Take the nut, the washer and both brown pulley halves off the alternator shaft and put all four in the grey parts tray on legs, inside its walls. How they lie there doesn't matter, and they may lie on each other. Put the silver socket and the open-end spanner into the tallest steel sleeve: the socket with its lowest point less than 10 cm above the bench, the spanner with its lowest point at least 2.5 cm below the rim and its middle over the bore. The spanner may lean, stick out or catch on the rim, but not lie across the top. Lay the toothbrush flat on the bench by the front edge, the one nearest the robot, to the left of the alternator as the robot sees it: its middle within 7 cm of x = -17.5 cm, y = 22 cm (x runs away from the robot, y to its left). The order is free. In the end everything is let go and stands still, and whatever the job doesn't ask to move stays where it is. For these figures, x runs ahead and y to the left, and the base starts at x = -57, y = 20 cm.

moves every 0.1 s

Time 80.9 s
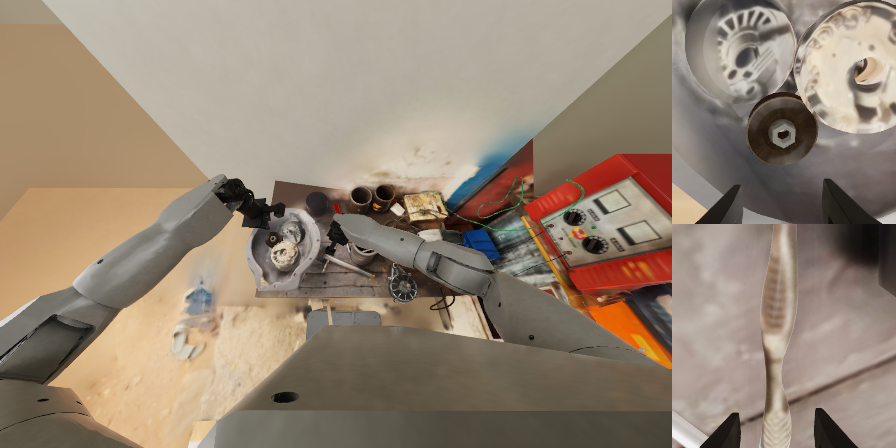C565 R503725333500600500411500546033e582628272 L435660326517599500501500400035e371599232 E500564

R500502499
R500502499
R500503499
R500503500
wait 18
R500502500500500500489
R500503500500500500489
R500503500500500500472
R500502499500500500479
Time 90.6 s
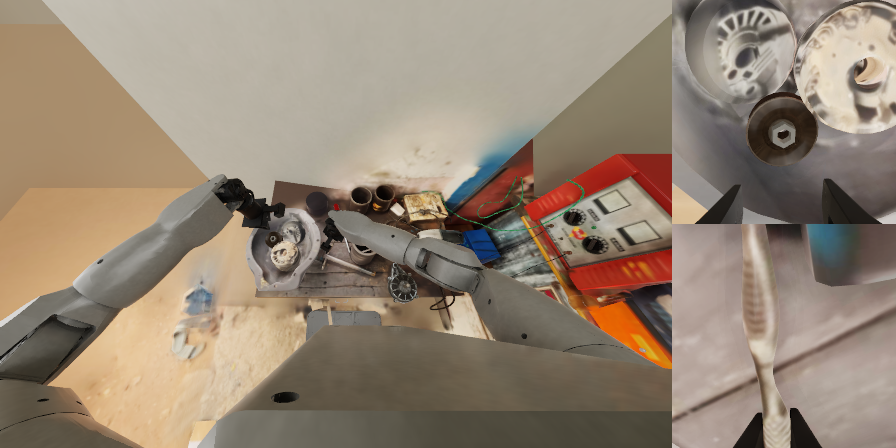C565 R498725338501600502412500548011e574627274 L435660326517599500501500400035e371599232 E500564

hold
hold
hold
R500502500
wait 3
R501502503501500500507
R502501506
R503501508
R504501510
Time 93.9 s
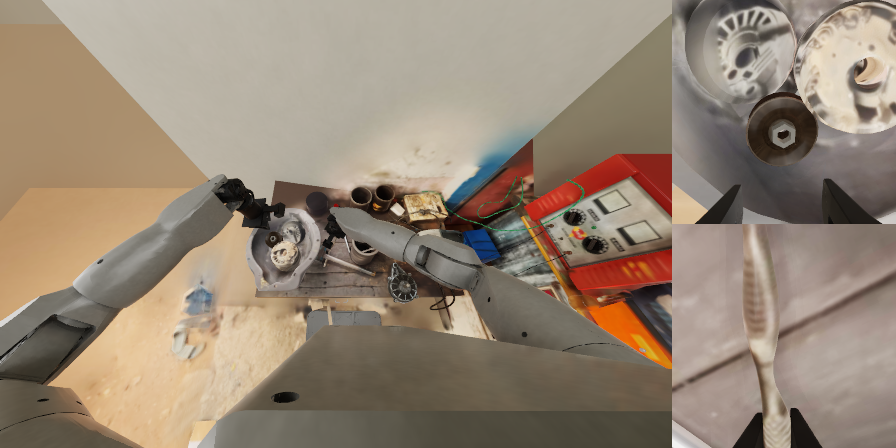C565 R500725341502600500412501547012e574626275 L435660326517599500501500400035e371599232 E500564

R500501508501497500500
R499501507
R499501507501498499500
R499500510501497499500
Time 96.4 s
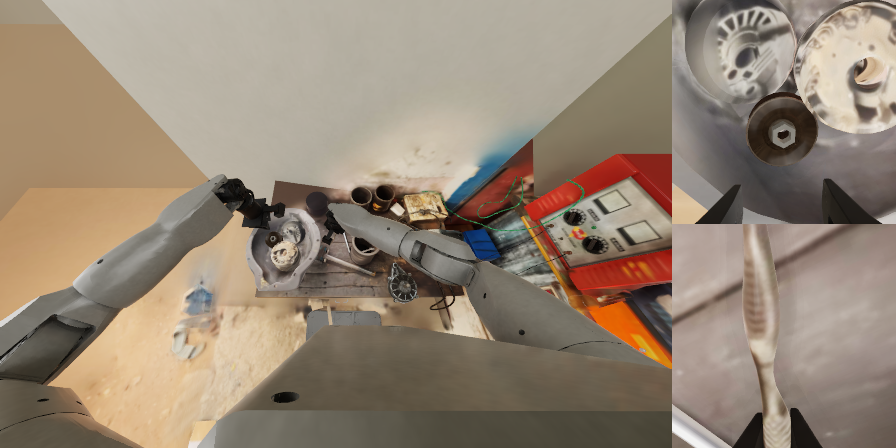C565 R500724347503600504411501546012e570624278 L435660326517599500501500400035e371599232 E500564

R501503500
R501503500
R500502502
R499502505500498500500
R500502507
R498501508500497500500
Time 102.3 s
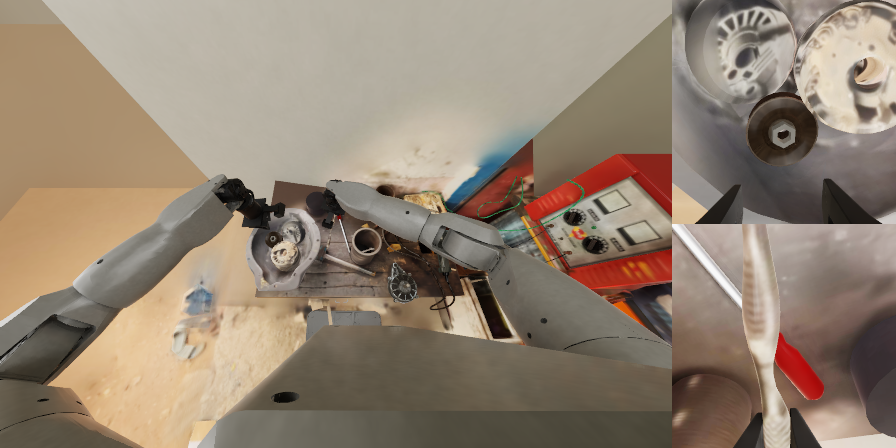C565 R499689355504599515406499535011e583615285 L435660326517599500501500400035e371599232 E500564

R518470468499510501490
R520476463498512501490
R518482462498512501490
R517487465498511501490
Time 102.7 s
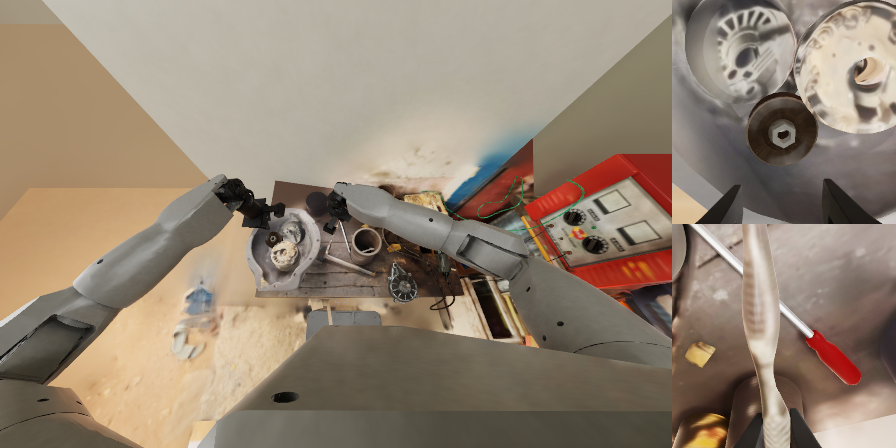C565 R505678342505599513413498549011e596616281 L435660326517599500501500400035e371599232 E500564

R514491471498508501490
R513493471499508501490
R514493468499509501490
R513495470499508501490e523496494
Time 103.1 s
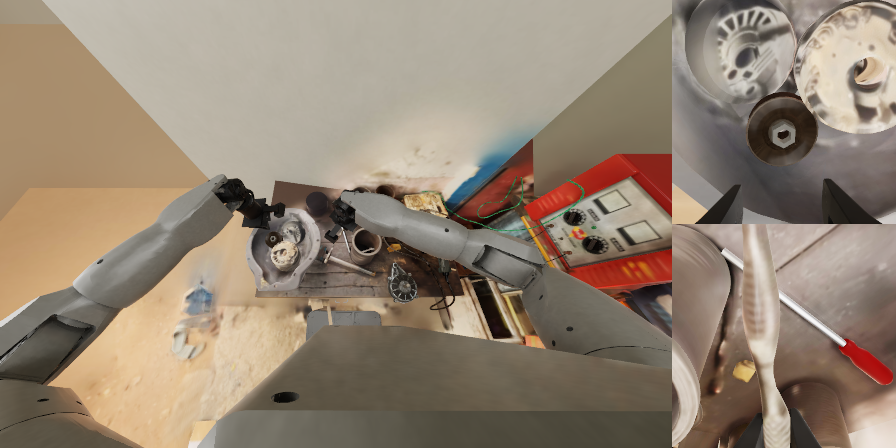C565 R509674330505599512419497559011e603617276 L435660326517599500501500400035e371599232 E500564

R514498469498508500490e524494495
R516496470499509500490
R514494474500508501490
R513500470499508501490
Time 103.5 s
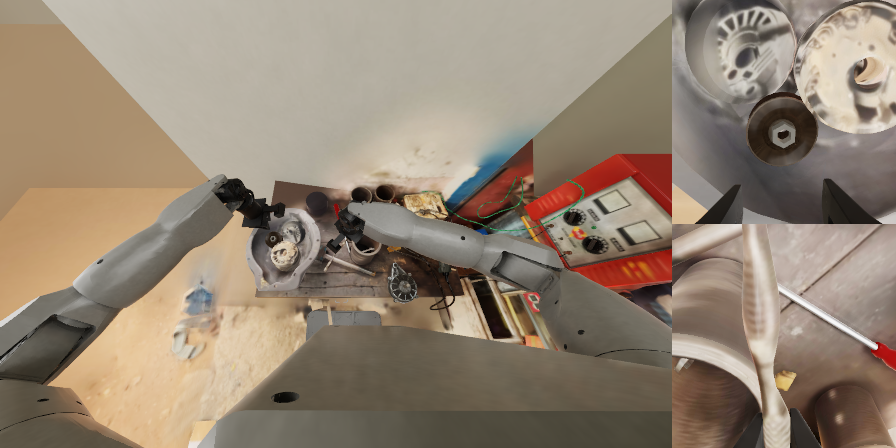C565 R513671319504599511427496568011e611616273 L435660326517599500501500400035e371599231 E500564

R513506464498510500490e520497491
R512507467498509500490e519494495
R512506469499508500490
R511504474500509501490
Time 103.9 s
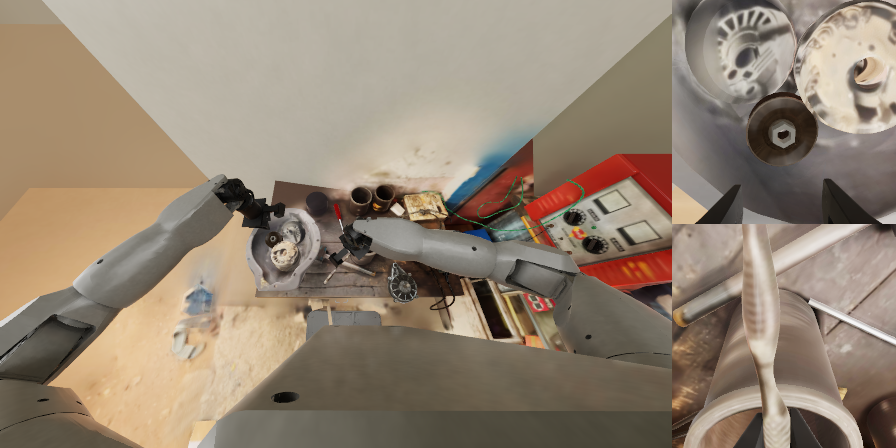C565 R517673306506600508434498575011e617615270 L435660326517599500501500400035e371599231 E500564

R510508471499508501490
R510515467498509500490
R510519465498510500490
R509518470499509501490
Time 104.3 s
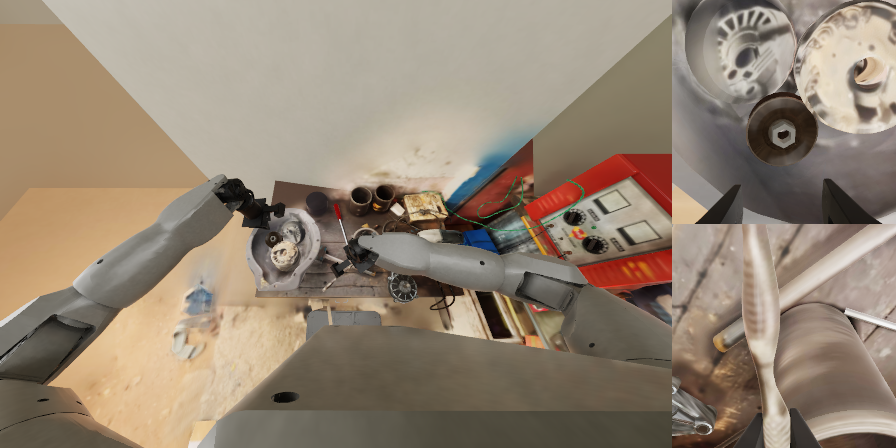C565 R519676296505600507445497584011e621617263 L435660326517599500501500400035e371599231 E500564

R509523472499509501490
R509529474498510500490
R507528476498509500490
R506531479498512501490e499522462
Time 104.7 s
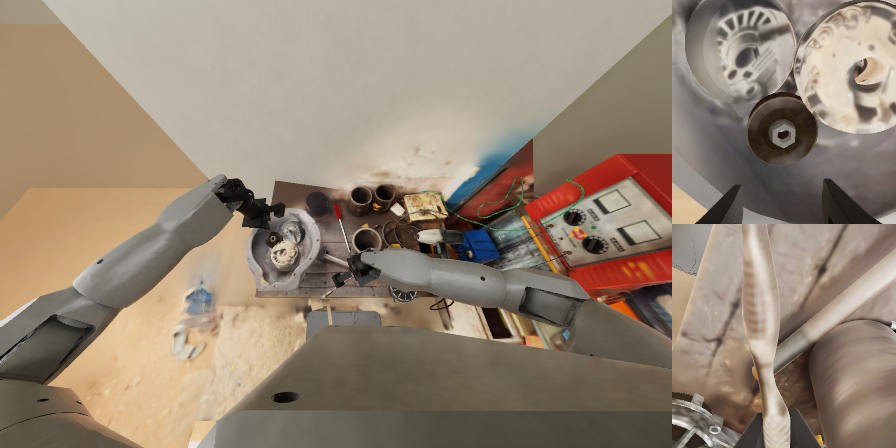C565 R522685286505600506457497590011e623622253 L435660326517599500501500400035e371599231 E500564

R506534482498516501490e494529450
R505533483498515501490e491530448
R505541480497516501490e485533439
R502546479496518502490e476536429
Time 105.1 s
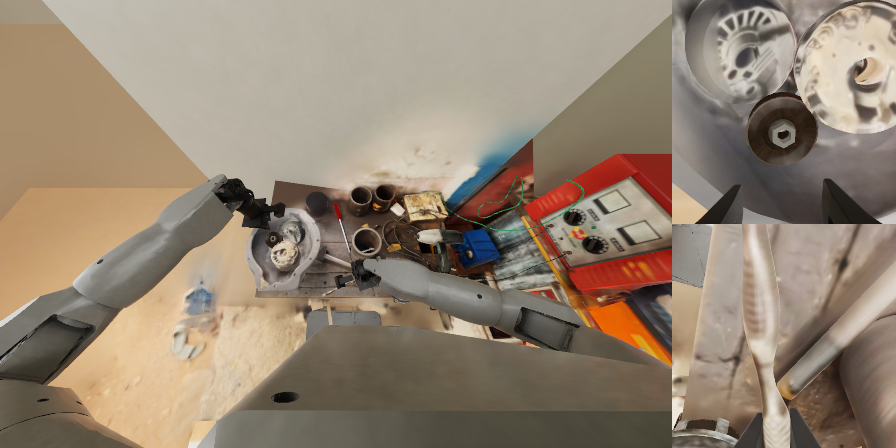C565 R524693283505600505470497595011e622628241 L435660326517599500501500400035e371599231 E500564

R501542483497517501490e475533434
R502548484496519501490e467533429
R502554483496521502490e461532426
R502550484496520502490e461528431
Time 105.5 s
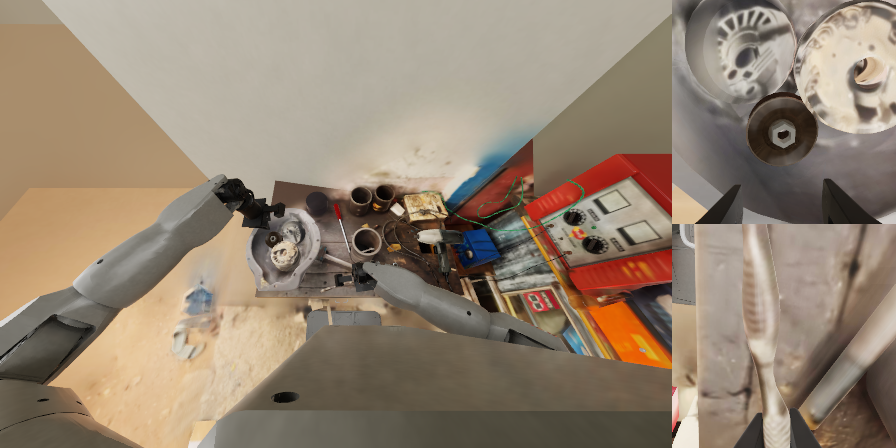C565 R524702282504600504485497599011e615636225 L435660326517599500501500400035e371599232 E500564

R502550484496519501490e459524436
R501546484496517501490e459521443
R499540485496514501490e461517451
R497532486496510501490e466513461
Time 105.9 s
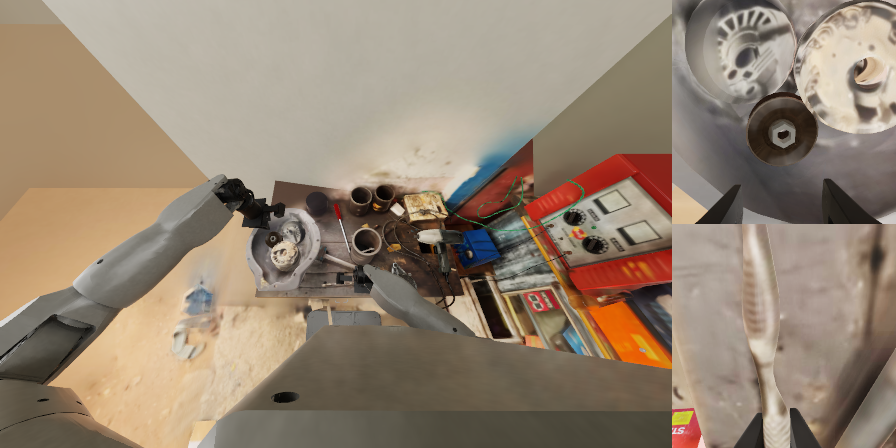C565 R526717281503600501507499600011e602643207 L435660326517599500501500400035e371599232 E500564

R495522487497506501490
R495514492498504501490
R499508498e479505481
R502508501e476505478
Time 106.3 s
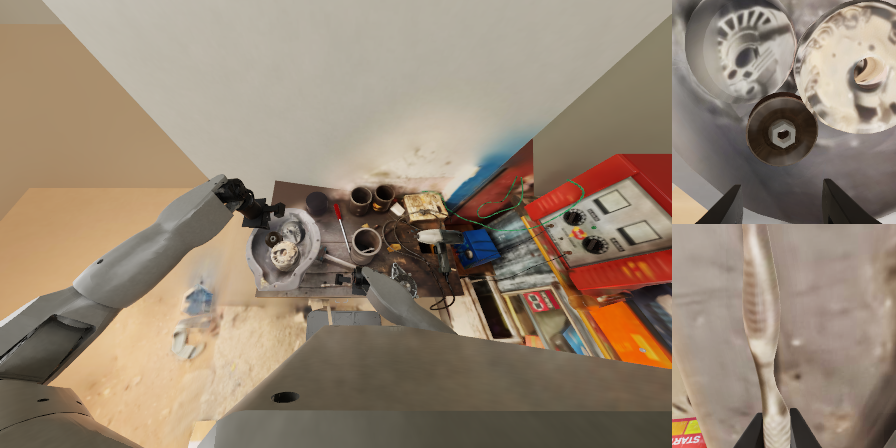C565 R525720279502600500511500599011e594645201 L435660326517599500501500400035e371599232 E500564

R500511496
R491510487497499502490
R497508493e480503483
R500509497e475503480
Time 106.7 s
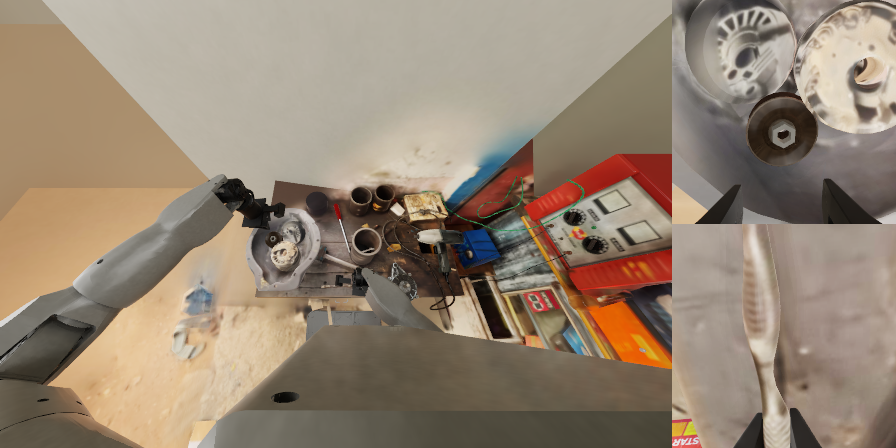C565 R525723279502600499510501600011e588646195 L435660326517599500501500400035e371599232 E500564

R499507498
R492506490
R498504494e494502493
R501503498e495502495
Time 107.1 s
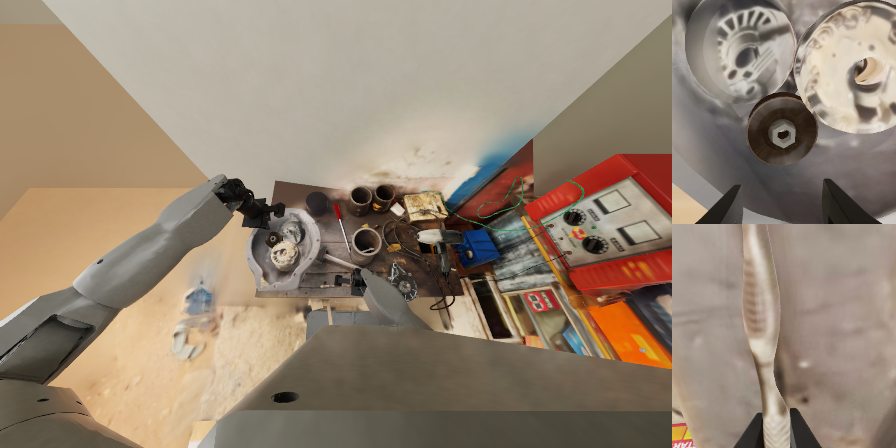C565 R524724279502600500511500599011e583646192 L435660326517599500501500400035e371599232 E500564

R502503498
R500503497
R501502499
R500502499
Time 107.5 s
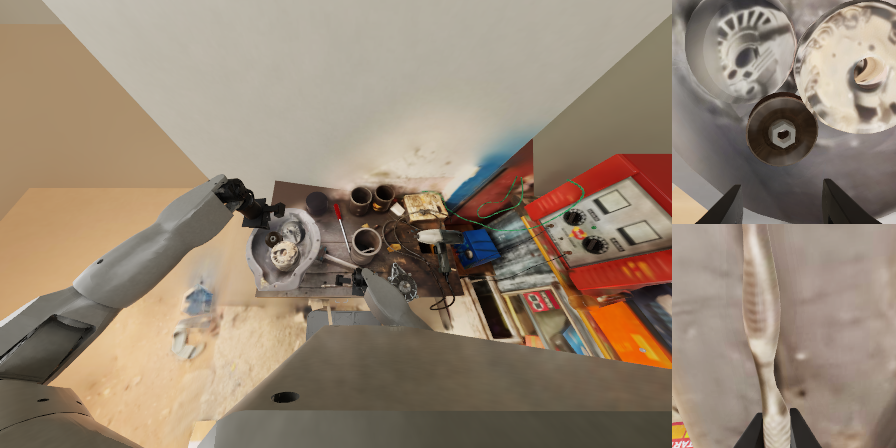C565 R525724279502600500511500599011e582646191 L435660326517599500501500400035e371599232 E500564

R500502499
R500502499
R500502499
hold
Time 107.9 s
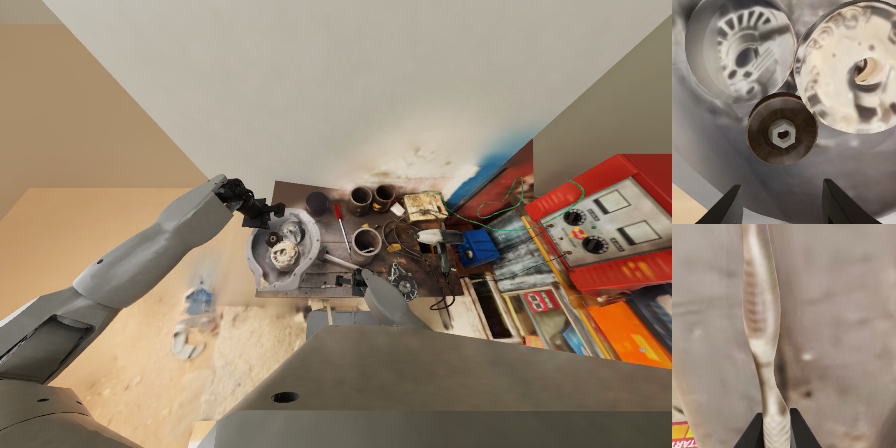C565 R525724278502600499511501599011e582646191 L435660326517599500501500400035e371599232 E500564

hold
hold
hold
hold
R500502501
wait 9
R500503500
R500504500
R500503500500500500522e488502492
R500502500500500500522e489502492
R498502498500501500519
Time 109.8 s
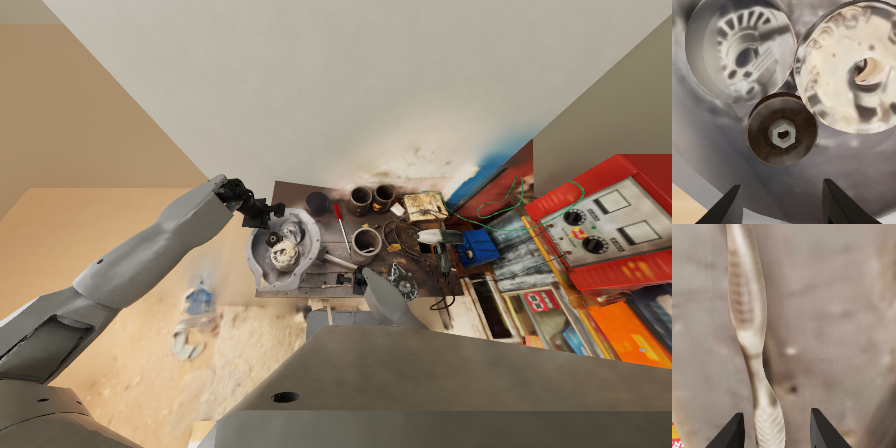C565 R525725279502600500512500599030e579646190 L435660326517599500501500400035e371599232 E500564

R497503496
R501502501
R502502501
R502502501
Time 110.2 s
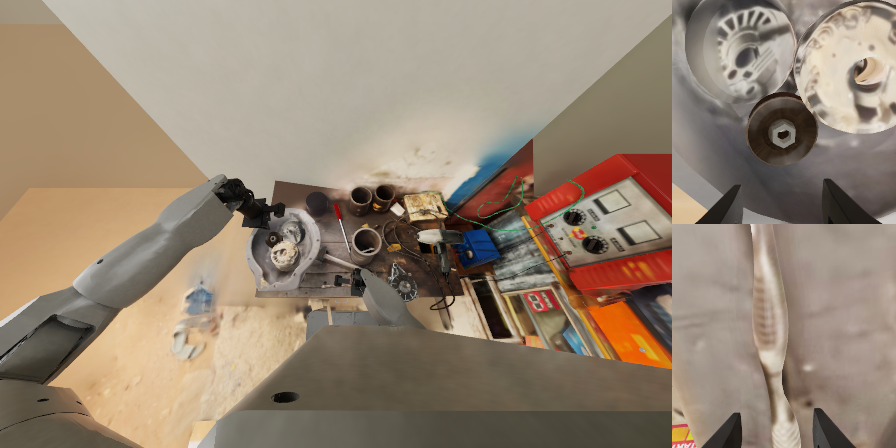C565 R524725278501600499511501599032e579646189 L435660326517599500501500400035e371599232 E500564

R501495500
R501487500
R501477500e494500490
R504473502e491500487
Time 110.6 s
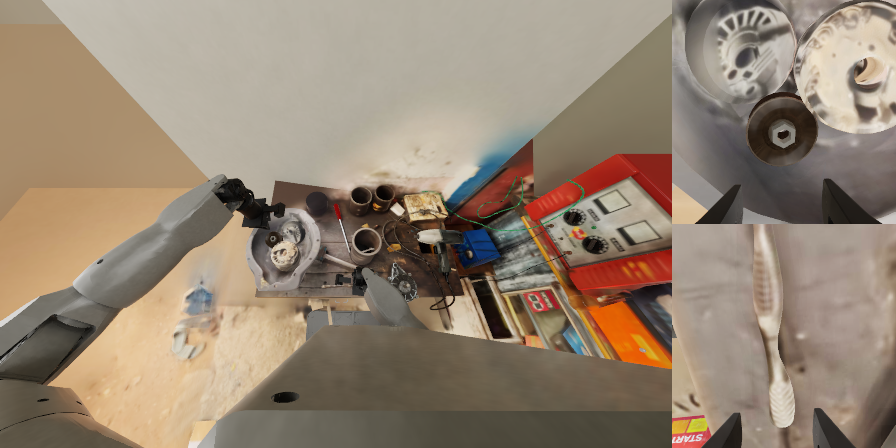C565 R525719279503600499511500599032e579646188 L435660326517599500501500400035e371599232 E500564

R505467498
R502459498
R505455501e499500491
R510456503e494500490
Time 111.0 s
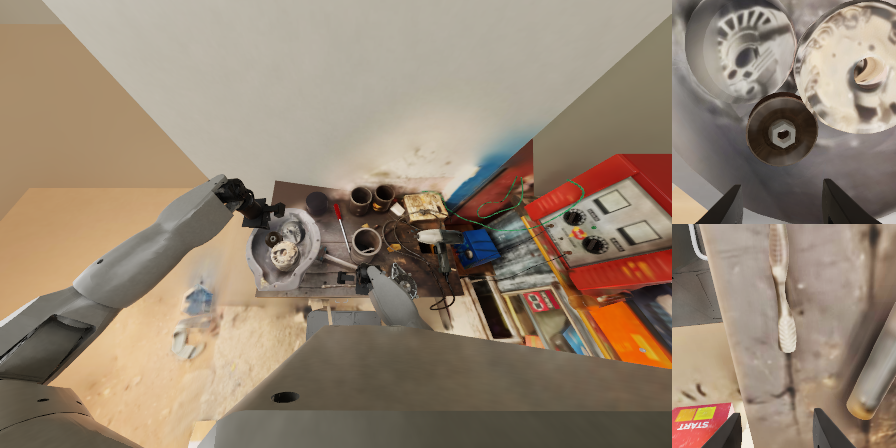C565 R528702279503600499512501599032e579645185 L435660326517599500501500400035e371599232 E500564

R506475502
R496492497
R497503497
R499503498
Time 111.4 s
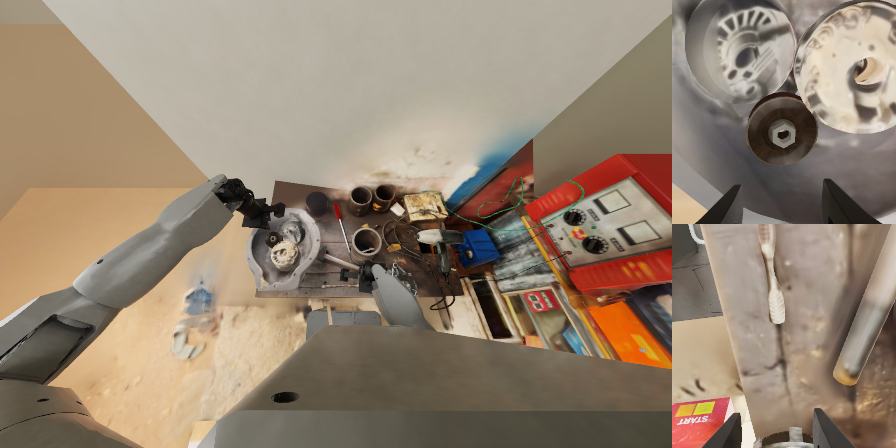C565 R529697279503600500512500599032e578645183 L435660326517599500501500400035e371599232 E500564

R499502499
R499502499
R499502500
R499502500
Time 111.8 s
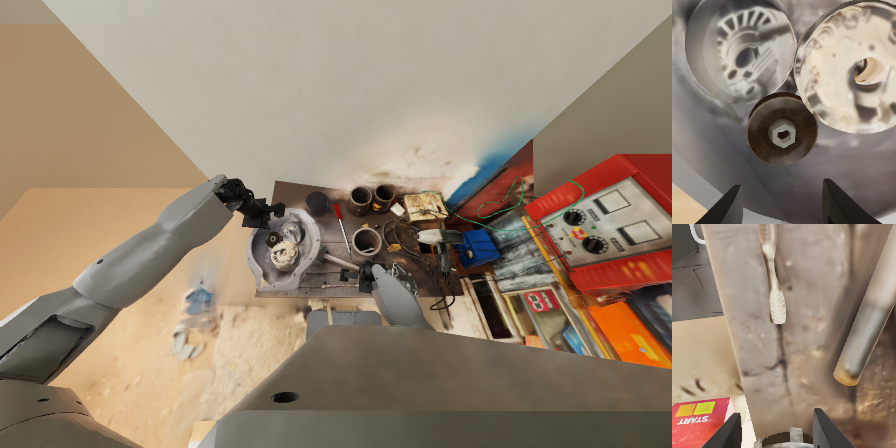C565 R529697279503600500512500599032e578645183 L435660326517599500501500400035e371599232 E500564

R499502500
hold
hold
hold
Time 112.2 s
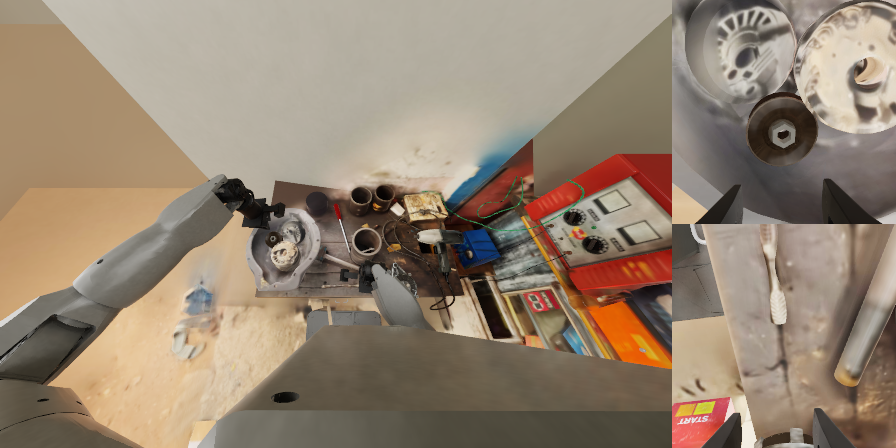C565 R529697279503600500512500599032e578645183 L435660326517599500501500400035e371599232 E500564

hold
hold
hold
hold
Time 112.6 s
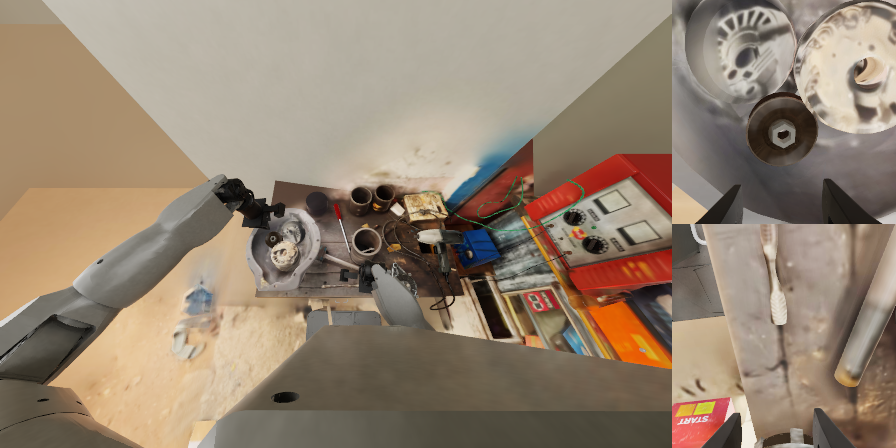C565 R529697279503600500512500599032e578645183 L435660326517599500501500400035e371599232 E500564

hold
hold
hold
hold
hold
hold
hold
hold
R500502499
done
